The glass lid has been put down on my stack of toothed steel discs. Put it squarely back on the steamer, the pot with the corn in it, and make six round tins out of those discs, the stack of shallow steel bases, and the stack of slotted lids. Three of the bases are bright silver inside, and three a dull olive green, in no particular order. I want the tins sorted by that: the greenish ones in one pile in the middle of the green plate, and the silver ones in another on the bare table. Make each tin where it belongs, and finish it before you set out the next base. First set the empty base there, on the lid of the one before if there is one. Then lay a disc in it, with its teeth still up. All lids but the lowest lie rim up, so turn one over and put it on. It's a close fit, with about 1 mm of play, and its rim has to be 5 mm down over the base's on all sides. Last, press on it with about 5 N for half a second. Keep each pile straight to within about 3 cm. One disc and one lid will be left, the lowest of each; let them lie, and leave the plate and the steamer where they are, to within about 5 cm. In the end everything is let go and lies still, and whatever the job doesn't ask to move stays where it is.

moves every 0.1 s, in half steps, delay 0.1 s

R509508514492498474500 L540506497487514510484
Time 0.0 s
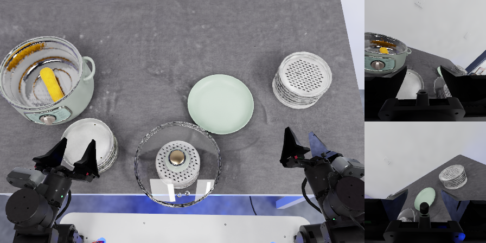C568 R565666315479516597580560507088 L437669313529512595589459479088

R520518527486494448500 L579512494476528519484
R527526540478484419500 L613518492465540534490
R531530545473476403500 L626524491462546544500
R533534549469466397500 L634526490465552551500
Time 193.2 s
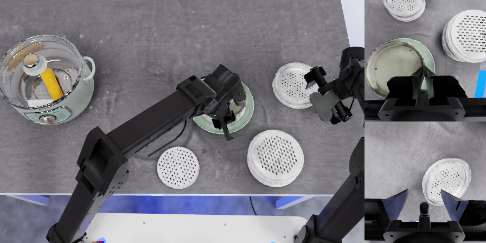C568 R599712355492597521453477586086 L531704339544589510524499403003

R492502494 L502504501
R492502497 L502504501
R494502498
L500504503
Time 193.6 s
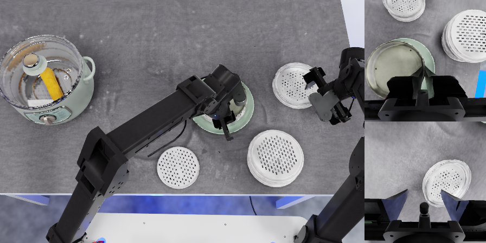C568 R598712355491597520453478585086 L532704339544589510524499403003

L499504502
L498502503
L498502503
L498502503
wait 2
R501502496499500502460 L497502500500498500514
R500504493496498502460 L498502499500500500509
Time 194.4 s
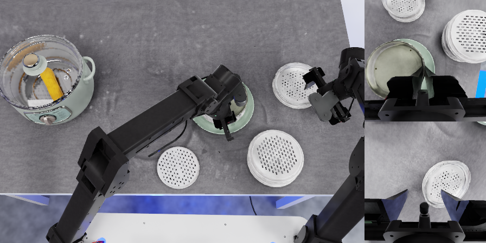C568 R598712355490597520453477585080 L532704339544589510524499403004

R500502493496498502460 L499490502500500500506
R502500497497500500460 L498480503
R504496501500500500462 L499456502
R504498501500500500477 L504434501
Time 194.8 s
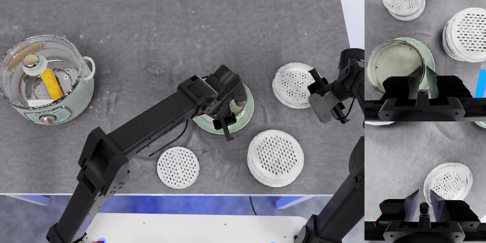C568 R597713354489598518453479586019 L531703339542590510524500403012

R504490501500500500495 L491446481516528499500
R506484499 L474472458530556503500
R514482485 L464484444544582505500
R522484467 L470474440553596502500
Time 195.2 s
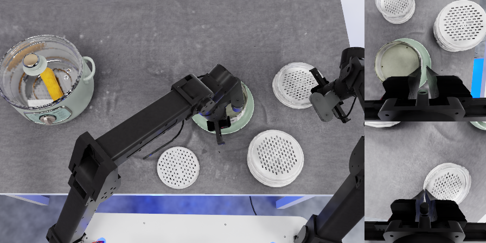C568 R598711353488598517453479586003 L526698334540591509504509400012

R529490457 L470472440556602502500
R527494457 L468474439558604503500
R515504476 L466476438558602503500
R506508495 L465478437558602503500
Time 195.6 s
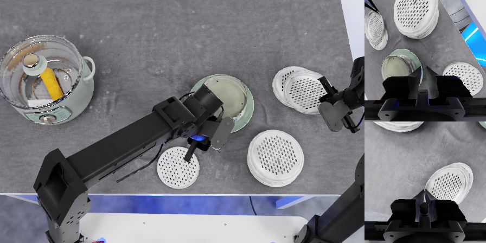C568 R602711345488598516454480586003 L518696321542590511446535423012

R501506506 L475478447549588501500
R502500507 L481480459542572501500
R501498506 L494482478524542498500
R502498504 L504482491511520496500
